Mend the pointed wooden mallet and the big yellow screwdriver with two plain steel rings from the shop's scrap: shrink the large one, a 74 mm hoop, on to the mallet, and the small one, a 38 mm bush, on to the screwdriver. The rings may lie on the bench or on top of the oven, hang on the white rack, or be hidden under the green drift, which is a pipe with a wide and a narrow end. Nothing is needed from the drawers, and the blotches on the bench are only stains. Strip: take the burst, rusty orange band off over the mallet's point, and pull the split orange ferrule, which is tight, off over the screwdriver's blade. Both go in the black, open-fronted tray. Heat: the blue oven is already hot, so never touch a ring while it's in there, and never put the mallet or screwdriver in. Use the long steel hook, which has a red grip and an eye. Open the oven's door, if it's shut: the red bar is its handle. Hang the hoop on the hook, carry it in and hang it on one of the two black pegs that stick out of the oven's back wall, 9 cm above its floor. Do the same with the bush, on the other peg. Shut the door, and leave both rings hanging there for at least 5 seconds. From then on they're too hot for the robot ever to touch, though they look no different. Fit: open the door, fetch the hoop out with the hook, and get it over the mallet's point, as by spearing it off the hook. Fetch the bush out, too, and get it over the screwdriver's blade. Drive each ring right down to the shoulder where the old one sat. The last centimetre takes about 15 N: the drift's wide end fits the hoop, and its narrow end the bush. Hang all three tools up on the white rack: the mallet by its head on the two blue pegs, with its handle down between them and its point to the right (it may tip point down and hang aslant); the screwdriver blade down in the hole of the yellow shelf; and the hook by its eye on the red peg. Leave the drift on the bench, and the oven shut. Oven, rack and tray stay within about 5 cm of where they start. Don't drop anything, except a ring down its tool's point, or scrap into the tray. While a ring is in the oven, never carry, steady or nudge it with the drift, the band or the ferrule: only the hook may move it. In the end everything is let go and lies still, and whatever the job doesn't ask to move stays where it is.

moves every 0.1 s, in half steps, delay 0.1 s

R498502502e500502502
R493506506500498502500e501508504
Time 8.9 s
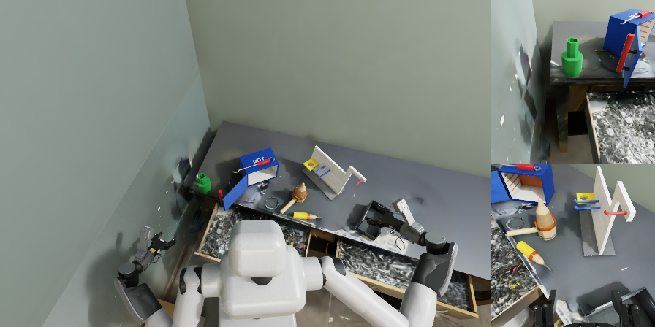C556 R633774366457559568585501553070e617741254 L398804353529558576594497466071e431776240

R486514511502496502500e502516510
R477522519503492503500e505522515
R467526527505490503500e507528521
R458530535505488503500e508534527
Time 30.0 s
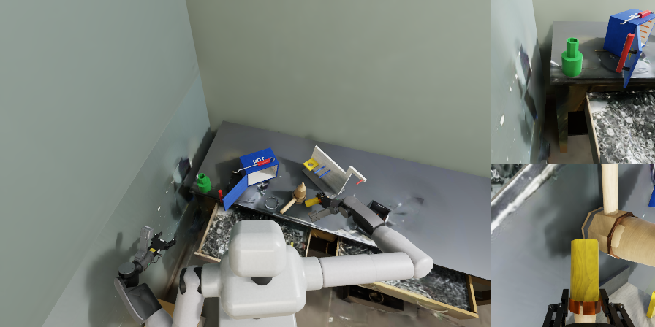C556 R588819406475577558457437565039e631728302 L398804353529558576594497466071e431776240

R462490477526458488490e501496477
R456492468523458491490e502494479
R452494459519458492490e500492482
R457502450515460493490e500492482
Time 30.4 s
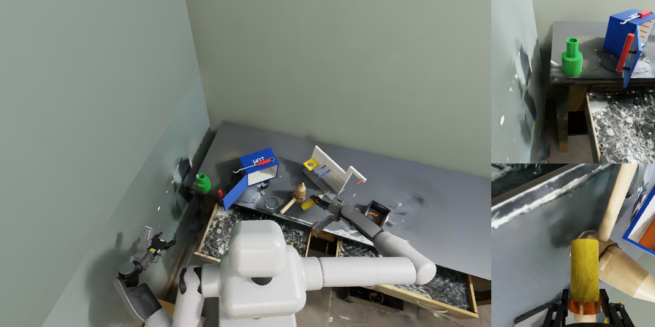C556 R580815402461567563435432533039e632728297 L398804353529558576594497466071e431776240

R460504447511464496490e501492484
R464506446507468496490e501494485
R469506451505472497490e499494488
R475506458503476497490e500494490
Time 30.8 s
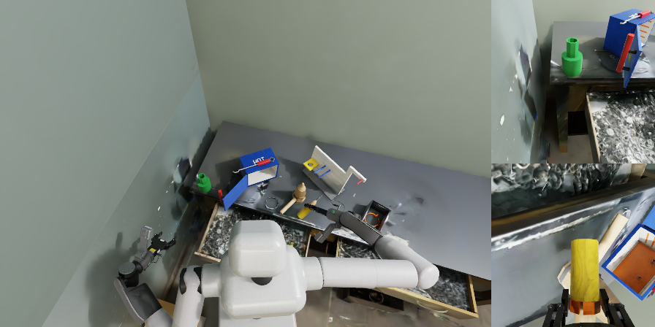C556 R572816392448564557426433509039e632726294 L398804353529558576594497466071e431776240

R483504467502482498490e501496494
R490502480500490498490e499496496
R496502491e500498498
R499502496
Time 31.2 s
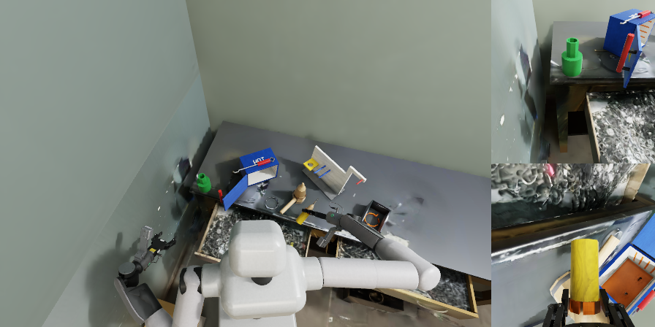C556 R569816387444564552425434500039e632726293 L398804353529558576594497466071e431776240

hold
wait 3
R500500502502500500490e500500500
R505496515510496498490e501502504
R513490532521492493490e500504508
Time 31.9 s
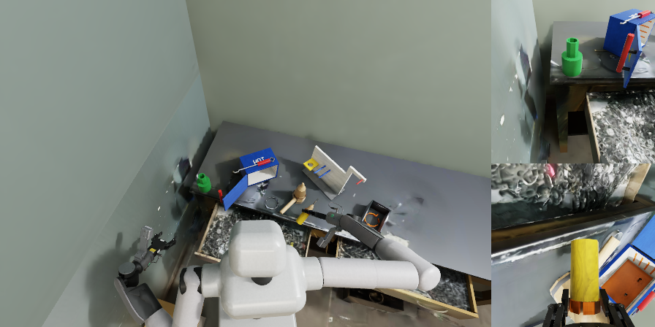C556 R569816387444564552424435498039e632726293 L398804353529558576594497466071e431776240

R513486544530488489490e501504514
R506480548538482486490e500506520
R501478545542474485490e501508522
R494474538543466483490e499510525
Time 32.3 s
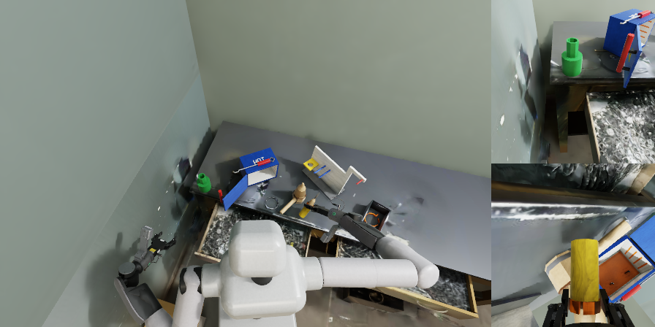C556 R572812396443555561420445475039e632726296 L398804353529558576594497466071e431776240

R487476527545462482490e499510525
R478478513545456482490e500508527
R474490493539452480490e498508527
R473500479535450480490e497508525
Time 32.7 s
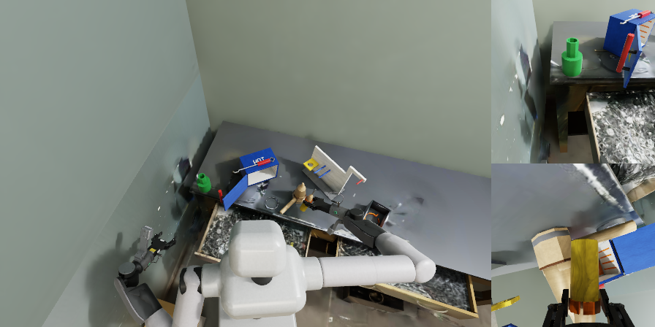C556 R569808399431544558428471437039e632728300 L398804353529558576594497466071e431776240

R475506470529450484490e497508525
R480516465523454483490e497506523
R486518464517462484490e498506519
R490514471512470489490e499504515
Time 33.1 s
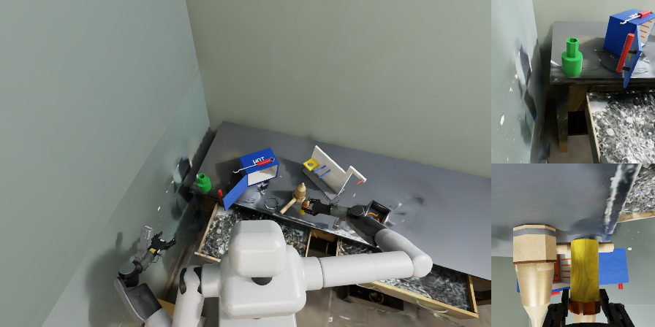C556 R566810392420545540452494412039e631729304 L398804353529558576594497466071e431776240

R493508485507482494490e498502511
R495502497502494500490e499502506
R496500499
R494500501
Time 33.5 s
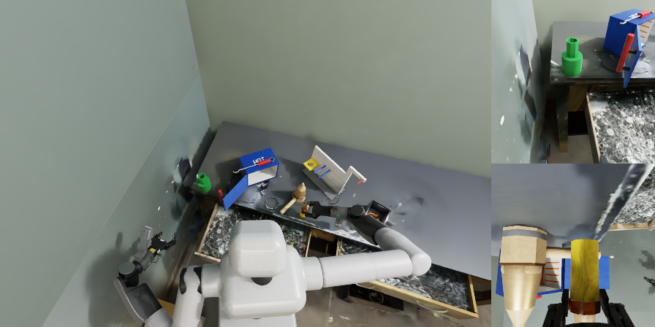C556 R565811389418546534462499408039e631730305 L398804353529558576594497466071e431776240

R494498501
R494498501
R494498501
R494498501
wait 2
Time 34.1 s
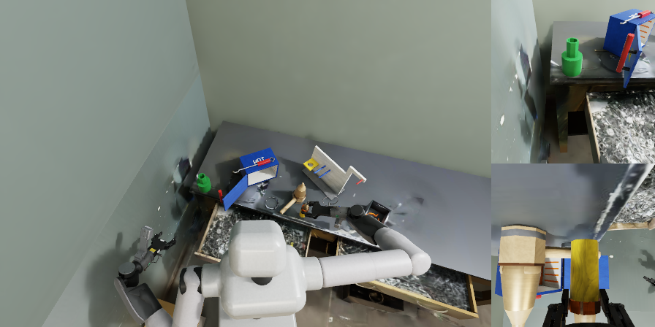C556 R565811389418546533462499407039e631730305 L398804353529558576594497466071e431776240

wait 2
L507504503e502502502
L527518511499504496500e505504503
L558534522500508490500e509510506
L589546534501510485500e517516511
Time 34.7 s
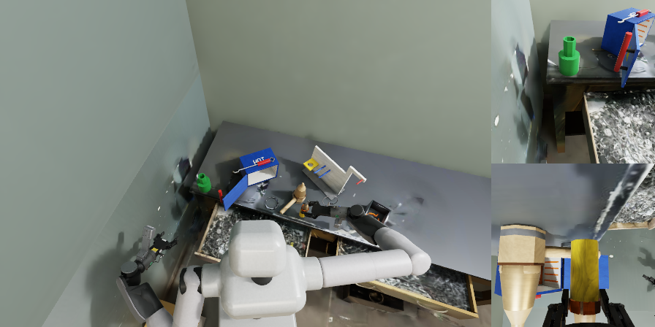C556 R564811389418546533462499407039e631730305 L402807355532558575593495464071e432777241

L617554541500512482500e523520513
L644550545501516477500e524522515
L668540548503520477500e526522519
L686530547505522476500e529524520
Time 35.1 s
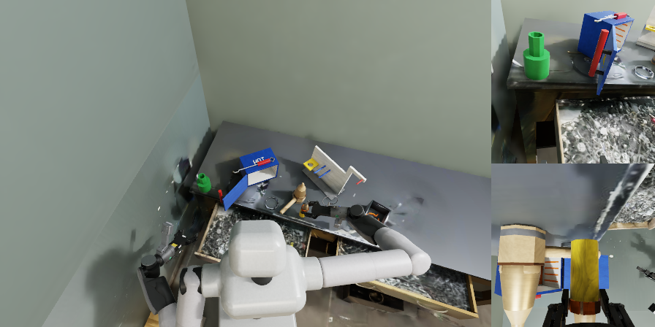C556 R564811389418546533462499407039e631730305 L426817362546553572588483456071e436780243

L697512542507522476500e531522520
L701496533507522476500e531522520
L697480524510522478500e531520520
L683468516510522479500e529518520
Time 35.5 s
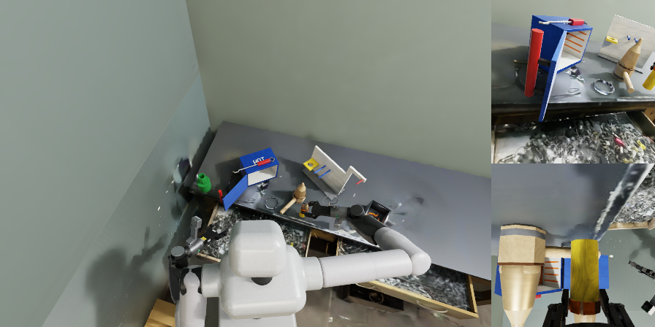C556 R564811389418546533462499407039e631730305 L465820370563542565577472443071e442785247

L661460509510520479500e525516519
L634458504509516484500e520512516
L600466499506512489500e517508513
L561476499505508493500e510506508
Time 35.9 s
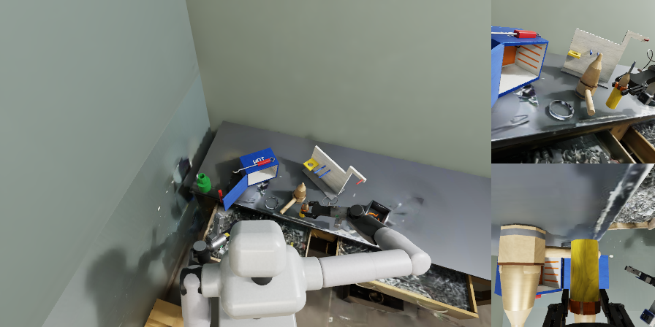C556 R564811389418546533462499407039e631730305 L495814371575530559566467432071e446787250

L523488501e505502503
L504496501
hold
hold
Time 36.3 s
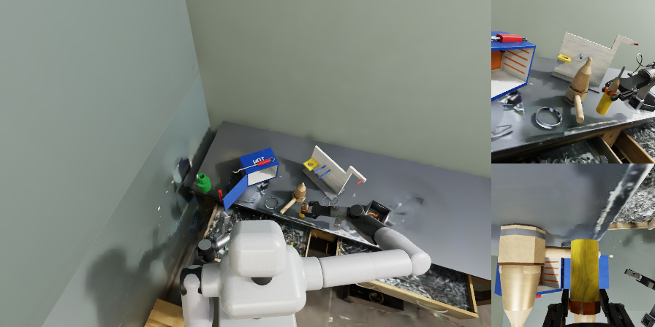C556 R564811389418546533462499407039e631730305 L500812371577527557563466430071e448788252

hold
L509498506e503504505
L533500520504500499500e502512520
L567504535505502497500e502522540
L601508544505506497500e501532561
L626508547508508500500e502536579
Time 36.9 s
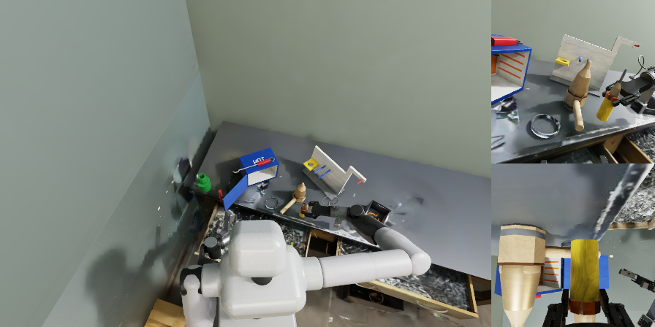C556 R564811389418546533462499407039e631730305 L509812376578525558563468430071e448791257

L646506541511512506500e503534591
L655508528513514512500e503530600
L653512517515514515500e501524602
L638518506518516519500e501516600
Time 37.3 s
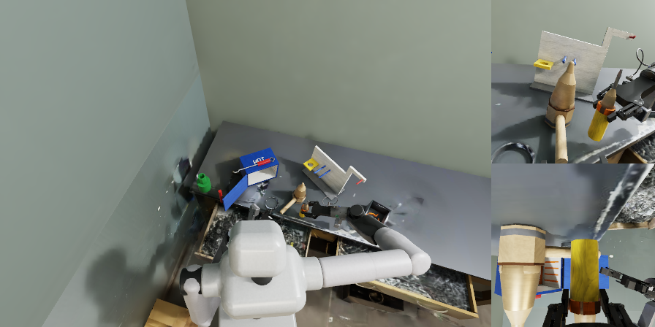C556 R564811389418546533462499407039e631730305 L537815384580525555560477424071e448797274

L616524498519514523500e501508592
L589526495519512523500e502502579
L564522495516510517500e500500559
L534516497510506510500e500498537
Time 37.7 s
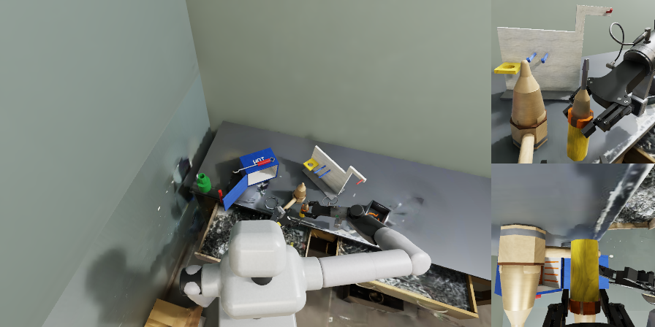C556 R564811389418546533462499407039e631730305 L558819384580530552556495417071e448799290

L514508499505502505500e499500516
L502504502
hold
hold
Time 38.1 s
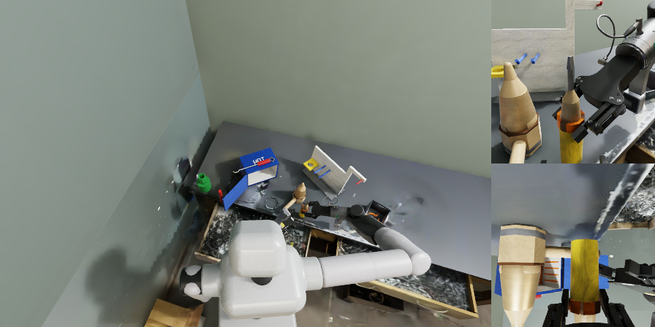C556 R564811389418546533462499407039e631730305 L561820384580531552554500416071e449799294

hold
L505504505500500500485
L512506508500500500485
L516504509500500500490
L514502509e501498526
L512502510e496496529
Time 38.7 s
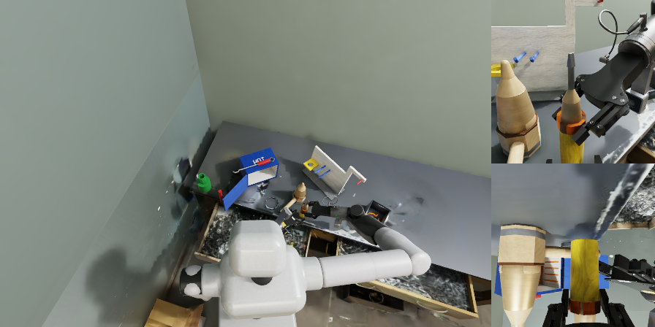C556 R564811389418546533462499407039e631730305 L563822385580531552555500416056e450798296

L510504508
L509506506
L511502506
L509500506e496496521
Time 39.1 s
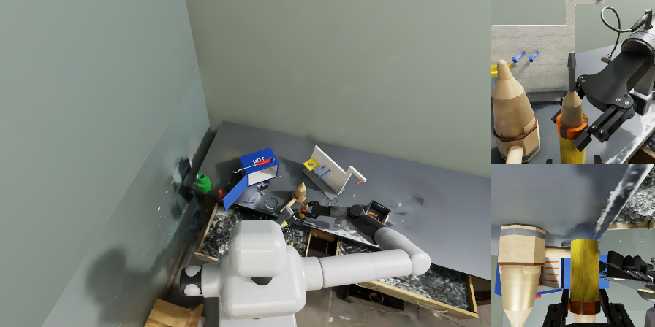C556 R564811389418546533462499407039e631730305 L565823387580531552554500416056e450798300

L508500507e493496524
L505502505
L505502503
L505502503
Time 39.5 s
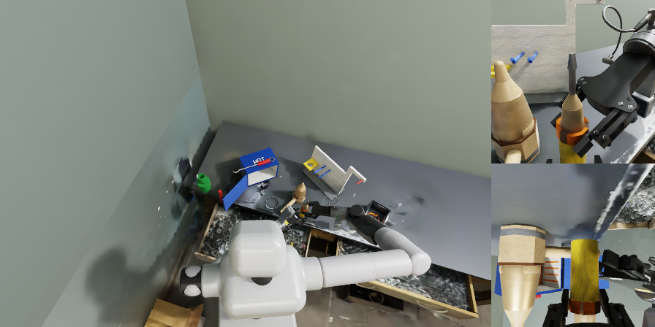C556 R564811389418546533462499407039e631730305 L567823388580531552554500416056e450797303

L507500505e496496519
L509502504e495494524
L507502505
L505504505
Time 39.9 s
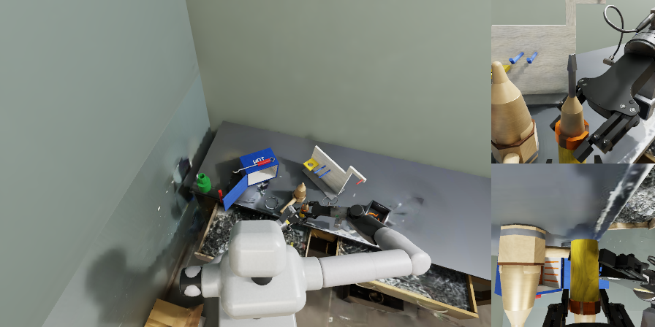C556 R564811389418546533462499407039e631730305 L568823388580531552555500416056e450797306

L507502505
L509500504
L507498503e496494519
L504498501500500498460e492496518
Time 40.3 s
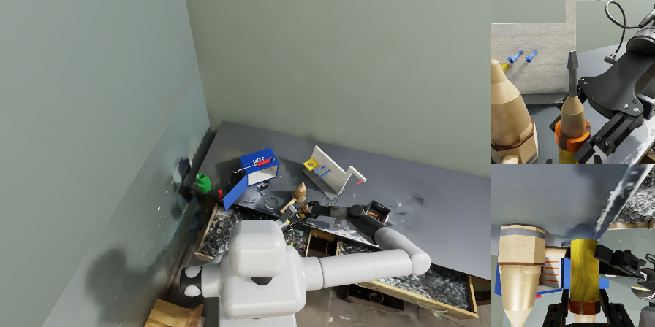C556 R564811389418546533462499407039e631730305 L569824389580531552555500416056e451796307

L500500502502500500460
L498502500500500502460
L498502500500500502465
L500500500500500500465
